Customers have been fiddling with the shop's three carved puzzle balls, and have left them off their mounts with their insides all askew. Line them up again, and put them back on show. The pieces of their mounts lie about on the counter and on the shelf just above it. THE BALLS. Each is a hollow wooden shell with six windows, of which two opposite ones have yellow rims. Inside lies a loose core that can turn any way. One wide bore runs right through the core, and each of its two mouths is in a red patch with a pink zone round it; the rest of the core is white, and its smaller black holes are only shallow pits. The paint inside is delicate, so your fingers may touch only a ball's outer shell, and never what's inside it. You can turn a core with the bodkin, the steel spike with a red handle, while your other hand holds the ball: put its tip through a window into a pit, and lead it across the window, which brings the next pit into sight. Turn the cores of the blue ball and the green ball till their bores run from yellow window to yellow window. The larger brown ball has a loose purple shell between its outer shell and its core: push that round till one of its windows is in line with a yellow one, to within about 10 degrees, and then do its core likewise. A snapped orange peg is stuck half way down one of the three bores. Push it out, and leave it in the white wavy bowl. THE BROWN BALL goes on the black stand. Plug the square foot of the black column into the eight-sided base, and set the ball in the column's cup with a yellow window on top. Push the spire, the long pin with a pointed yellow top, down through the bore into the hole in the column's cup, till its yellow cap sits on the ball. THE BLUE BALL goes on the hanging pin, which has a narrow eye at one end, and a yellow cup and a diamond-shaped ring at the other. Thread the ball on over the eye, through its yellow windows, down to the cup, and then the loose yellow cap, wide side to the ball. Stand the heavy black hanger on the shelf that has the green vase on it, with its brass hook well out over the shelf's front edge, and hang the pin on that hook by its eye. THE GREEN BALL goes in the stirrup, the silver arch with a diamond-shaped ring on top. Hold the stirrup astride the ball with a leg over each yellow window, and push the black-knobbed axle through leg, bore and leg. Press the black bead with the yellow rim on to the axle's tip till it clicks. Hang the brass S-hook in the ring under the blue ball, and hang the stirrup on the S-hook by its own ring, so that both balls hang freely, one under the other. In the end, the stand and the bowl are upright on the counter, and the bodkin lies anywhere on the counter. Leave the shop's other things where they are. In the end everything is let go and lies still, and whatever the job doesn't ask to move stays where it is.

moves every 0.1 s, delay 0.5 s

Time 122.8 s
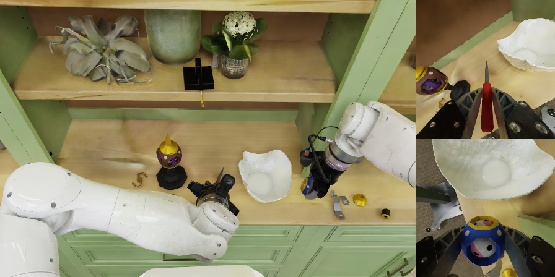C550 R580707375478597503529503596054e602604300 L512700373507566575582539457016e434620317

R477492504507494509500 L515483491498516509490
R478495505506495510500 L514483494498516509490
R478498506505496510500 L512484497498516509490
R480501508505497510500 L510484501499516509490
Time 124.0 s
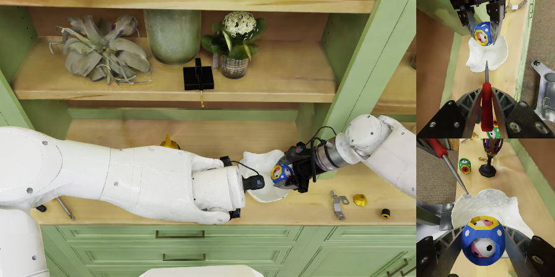C550 R555700383440578519512486598054e607612296 L524685367522582553512552415016e439591311

R489515512501500507500 L493496534498514512490
R492517509501501505500e490522508 L496499533499513511490
R494515506501501503500e493518505 L498502528499511509490
R495512504501501503500 L500505520499508507490
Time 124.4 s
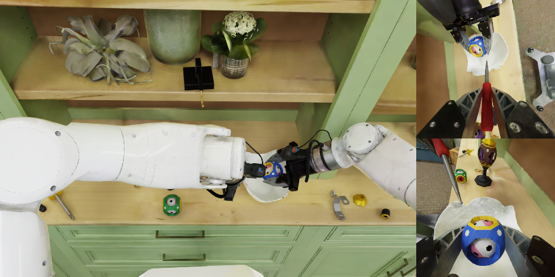C550 R548704388430568521514484598054e604619301 L523682376521587544484548414016e448583308

R496509504 L503507512500504504490
R498508503 L507509504
R498505503 L507510500
R499504502 L505508500
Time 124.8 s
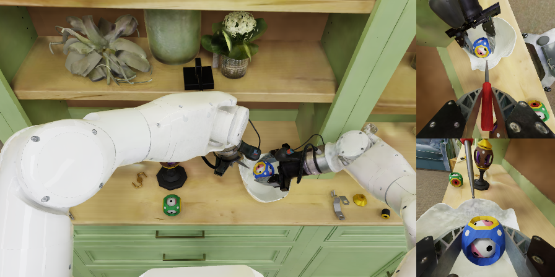C550 R544710392425562522516484597054e599626305 L522682388516591537460540418016e458584309

R499503502 L504506501
R499503502 L504505501
R499503502 L504505501
R499503502 L504506501
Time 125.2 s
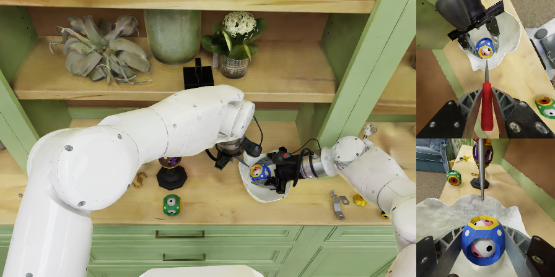C550 R543714392424561523516484597054e598629306 L524685391515592536456539419016e463588310

R499502502 L503504501e499507504
L501502501e498505503
L502500499
R501499502
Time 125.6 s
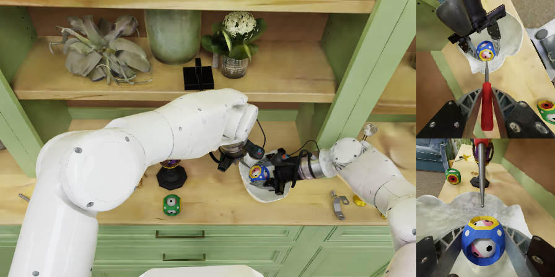C550 R542715393424561523516484597054e597630306 L526687391515592536456539419016e464590311

R500499502
hold
hold
hold
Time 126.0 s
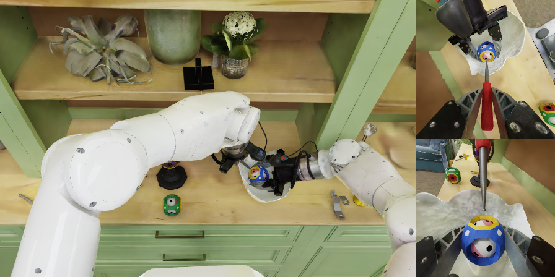C550 R542716393424561523516484597054e596631307 L526688392514592537455539419016e465591312

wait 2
L502506505
L504512510
L503512506
L502507501
L502504500
L502504500
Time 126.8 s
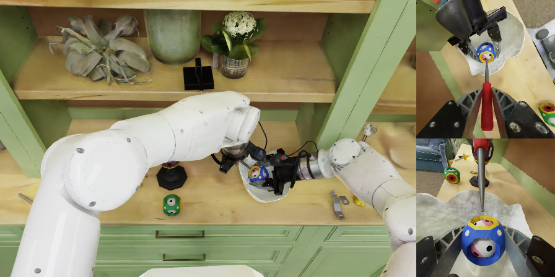C550 R542716393424561523517484597054e596631307 L527688392515592537456539419016e465592312

L503505499
L503505499
L502503497e497505503
L500501496e494502502
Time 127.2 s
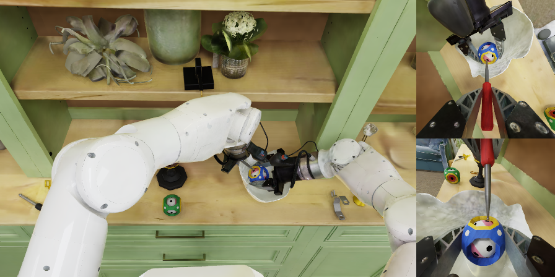C550 R542716393424561523517484597054e596631307 L528692394515592536456539419016e467595313

L501501493
L500501494
L501500495
L502501495
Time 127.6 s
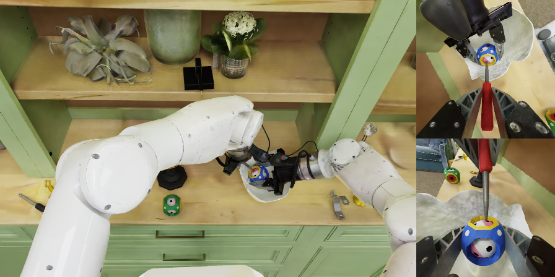C550 R542716393424561523517484597054e596631307 L529693393514592537455539420016e467596313

L502501494
L502501494
L501501497
hold
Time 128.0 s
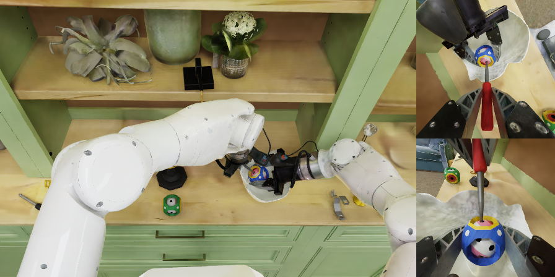C550 R542716393424561523517484597054e596631307 L529693391514592537456539419016e466596314

L499498499
L497496498
L495494498e491498501
L493494499e490498501
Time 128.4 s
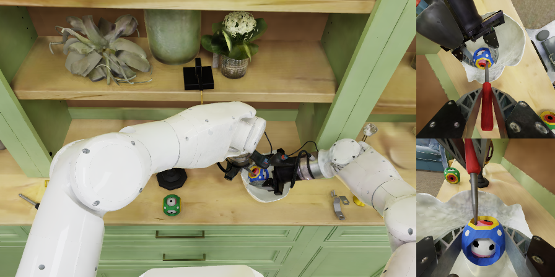C550 R542716393424561523517484597054e596631307 L530693389514592537456539419016e465595313

L496497499
hold
L500500505
L500500509
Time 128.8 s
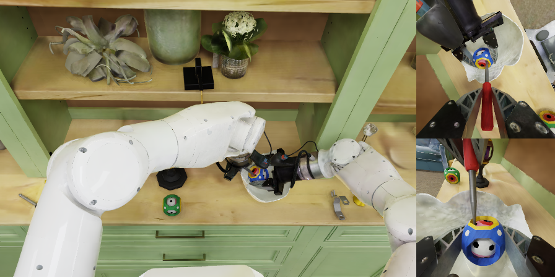C550 R542716393424561523517484597054e596631307 L529692389514592537455539419016e464594313

L499501510
L499502508
L499502508
L499501508
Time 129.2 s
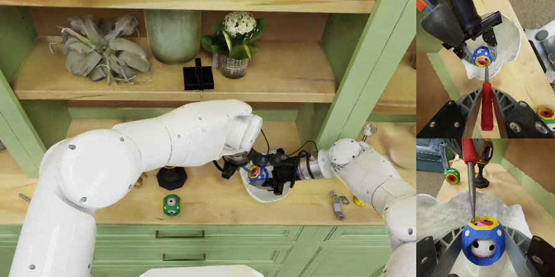C550 R542716393424561523517484597054e596631307 L528691389515592536456539419016e463594313

L498501508
L499502506
L499502502
hold
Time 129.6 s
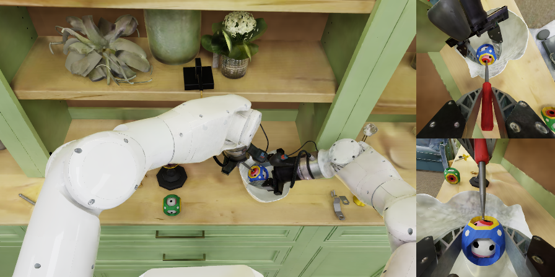C550 R542716393424561523517484597054e596631307 L528691393515592536456539419016e464596314

hold
hold
hold
L499502499
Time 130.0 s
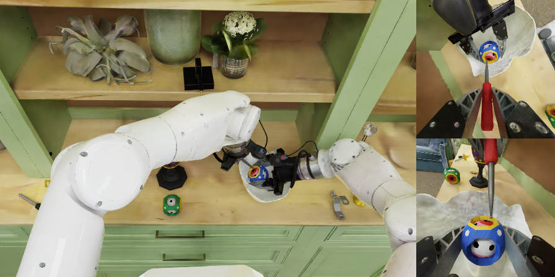C550 R542716393424561523517484597054e596631307 L527691395515592537456539419016e465597314

L499502496
L500502497
L502502499
L504503499
L506505498
L506504498
L505502497
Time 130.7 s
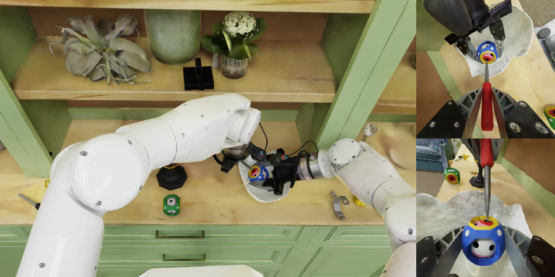C550 R542716393424561523517484597054e596631307 L527692394514592536455539419016e465597314

L504501497
L505501496
L506503497
L508505498
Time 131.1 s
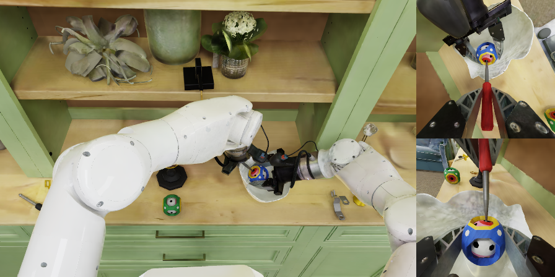C550 R542716393424561523517484597054e596631307 L528693393514592536455539419016e466597314

L509509499e503512503
L510511499e504514503
L511512498
L511511498
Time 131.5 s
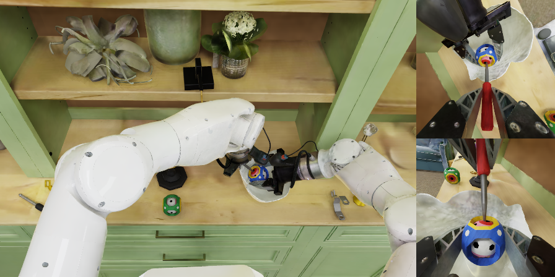C550 R542716393424561523517484597054e596631307 L530694392514592537455539419016e466599314

L510510498
L508509498
L505506499
L502502501
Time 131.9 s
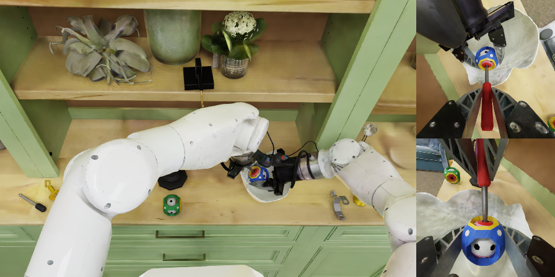C550 R542716393424561523517484597054e596631307 L533698393514592537456539419016e468602315

L498498501
L496495500
L494493501
L495492501e490498502
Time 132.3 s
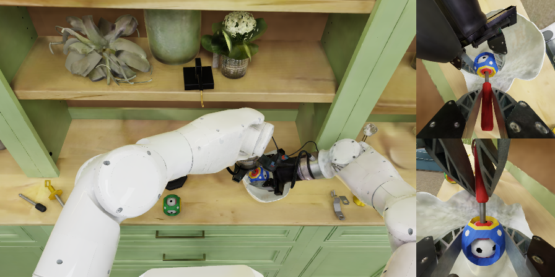C550 R542716393424561523517484597054e596631307 L536701392514592536455539419016e470605315

L495492500e489498502
L495492499
L494492499
L493490501
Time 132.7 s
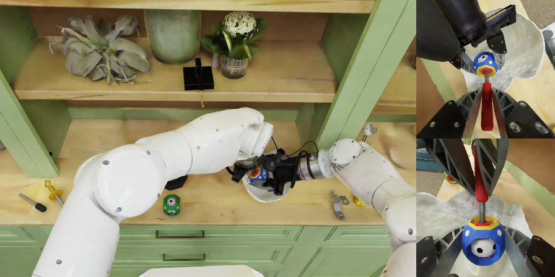C550 R542716393424561523517484597054e596631307 L534700392514592537455539419016e469604315

L493490500
L493489500
L492487500
L490486500
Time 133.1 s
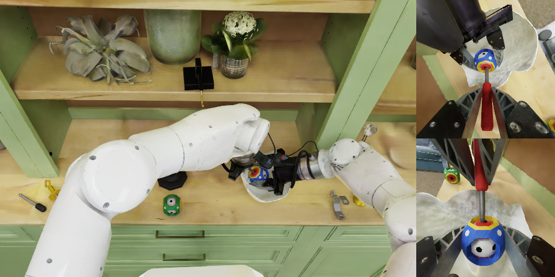C550 R542716393424561523517484597054e596631307 L532696392514592536455539419016e466602316

L489485500
L489485499
L494490500
L499496500
